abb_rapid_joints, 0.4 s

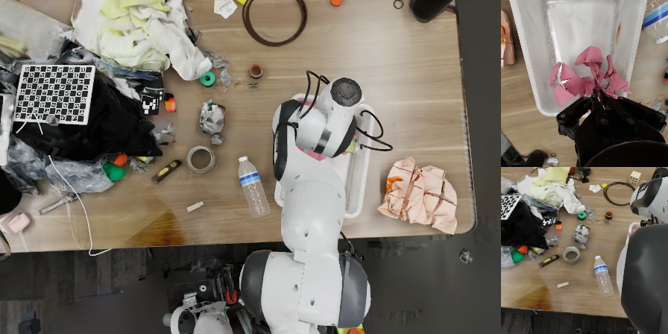R joints 4 38 -20 -102 18 138 -12, 634 -162 134, 0 1 -100, 23 97 0, 10. Camera 404 61 1352, 10 -1 -100, -9 -100 0
MoveAbsJ [3.8,38.4,-20.4,-102.4,18.3,138.2,-11.6], vmax, fine, tool0;
g_MoveTo 10.0;

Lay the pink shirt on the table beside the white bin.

MoveAbsJ [7.1,30.0,-25.2,-105.6,15.1,136.7,-9.0], vmax, fine, tool0;
g_MoveTo 0.3;
